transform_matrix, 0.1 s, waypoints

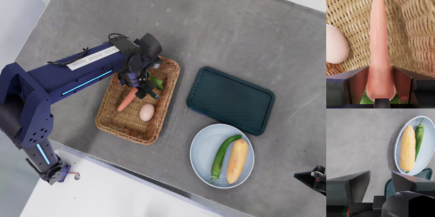R 237 -347 116, -1 52 -86, -2 86 52, 34. L 326 171 45, 0 -2 -100, 36 93 -2, 31. Camera 127 0 776, 22 10 -97, 37 -93 -1
right matrix: -1.000 -0.018 -0.013 0.237 -0.022 0.857 0.515 -0.347 0.002 0.515 -0.857 0.116; gripper: 0.034
left matrix: -0.933 0.361 -0.005 0.326 0.361 0.933 -0.018 0.171 -0.002 -0.018 -1.000 0.045; gripper: 0.031

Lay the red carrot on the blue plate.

right matrix: -1.000 -0.015 -0.011 0.237 -0.019 0.858 0.514 -0.347 0.001 0.514 -0.858 0.116
left matrix: -0.956 0.291 -0.020 0.319 0.292 0.956 -0.038 0.155 0.008 -0.042 -0.999 0.109; gripper: 0.025
